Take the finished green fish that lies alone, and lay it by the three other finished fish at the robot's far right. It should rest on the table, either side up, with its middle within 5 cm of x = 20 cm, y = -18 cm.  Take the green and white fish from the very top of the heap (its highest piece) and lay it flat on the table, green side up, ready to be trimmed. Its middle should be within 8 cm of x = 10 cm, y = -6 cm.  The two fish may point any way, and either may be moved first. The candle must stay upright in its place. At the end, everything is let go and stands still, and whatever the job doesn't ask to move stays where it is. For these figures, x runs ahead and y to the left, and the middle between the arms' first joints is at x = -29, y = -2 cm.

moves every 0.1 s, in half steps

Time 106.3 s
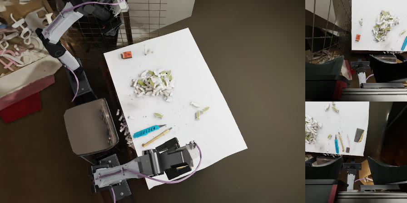C573 R522773271545587520540500408087 L450773433546587517535500406087

R498508510500502500460
R496516522500506502460
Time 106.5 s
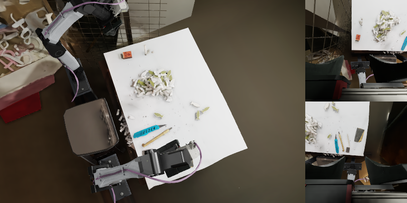C573 R522774272544588520540500408059 L450773433546587517535500406087

R491528544500512504477
R487534558502520502500
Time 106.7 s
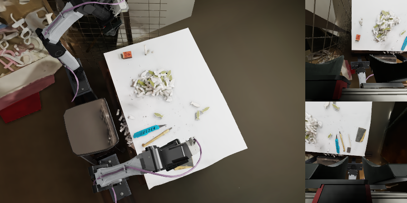C573 R521778276542589519540500409047 L450773433546587517535500406087

R485532556502524502500
R481530552502530502500
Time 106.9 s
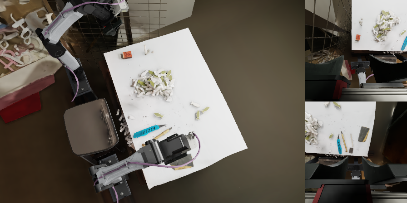C573 R520782282540590517537501407047 L450773433546587517535500406087

R483528556502532500500
R483534560502534500500
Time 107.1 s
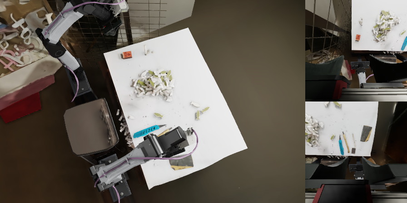C573 R519784286540590515534500406047 L450773433546587517535500406087

R491522542502530498500
R495528542502530500500
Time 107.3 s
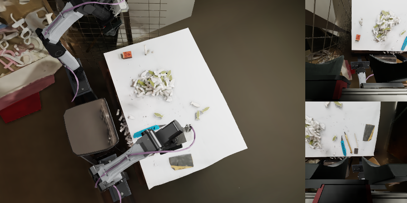C573 R517787290540591513529501404047 L450773433546587517535500406087

R497536552502530500500
R491548566500532504500
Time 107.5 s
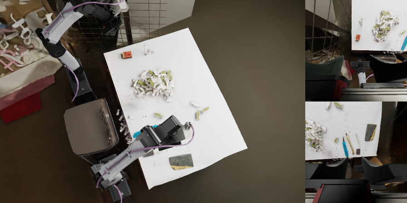C573 R516790296540591510523501403047 L450773433546587517535500406087

R495538546500528504500
R497536546500528502500
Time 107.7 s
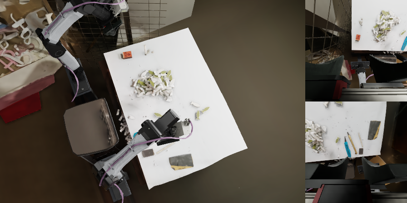C573 R515794300539592507518500402047 L450773433546587517535500406087

R497536552502528500500
R491546568500528502500
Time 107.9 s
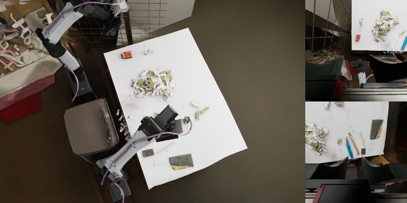C573 R514797304538592506514500401047 L450773433546587517535500406087

R495536548500526502500
R497538548500526500500
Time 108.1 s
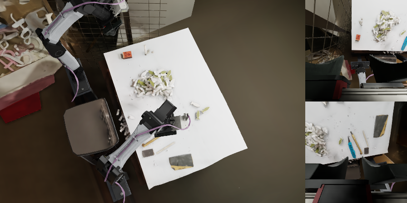C573 R512801309536593503509499400047 L450773433546587517535500406087

R499536556502526496500
R493546568502524498500
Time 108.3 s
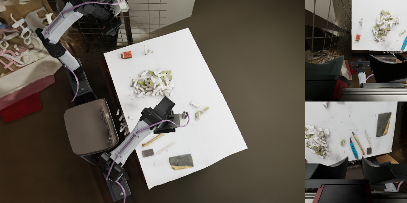C573 R511804313536593501505499400047 L450773433546587517535500406087

R497536550502520498500
R499536548502522498500
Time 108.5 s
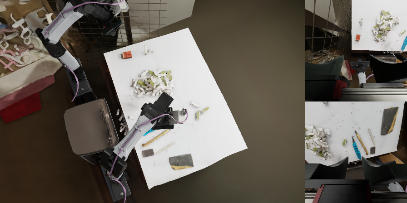C573 R510808317535594499502499400047 L450773433546587517535500406087

R499540554502524498500
R497552566500526500500
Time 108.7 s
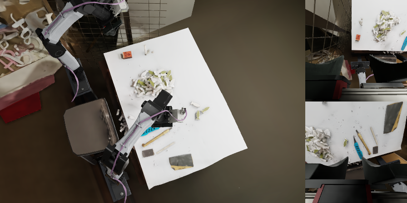C573 R509813321533594496497497400047 L450773433546587517535500406087

R501536554502522498500
R507528556506524496500
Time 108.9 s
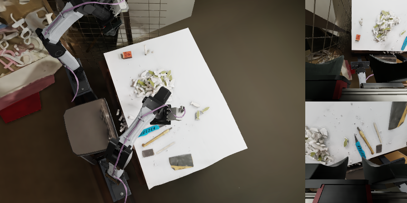C573 R508819324530595492493494400047 L450773433546587517535500406087

R511528560510528494500
R511540568508530496500
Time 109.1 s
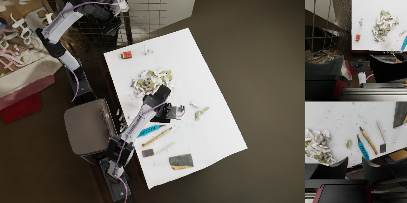C573 R508822327530595491488495401047 L450773433546587517535500406087

R507534554506524496500
R511532542508526496500
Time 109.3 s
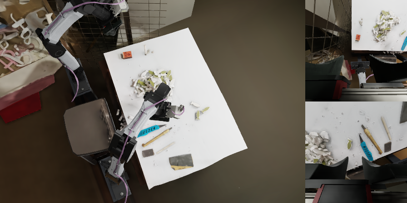C573 R507827330528595489482494402047 L450773433546587517535500406087

R515524536508524496500
R515528530506524496500
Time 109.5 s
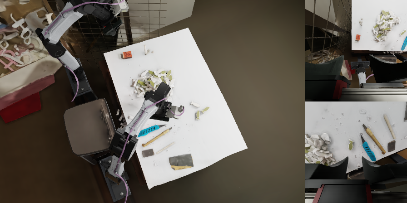C573 R507830331527595488477494403047 L450773433546587517535500406087

R513530526506522498500
R513520526508518498500
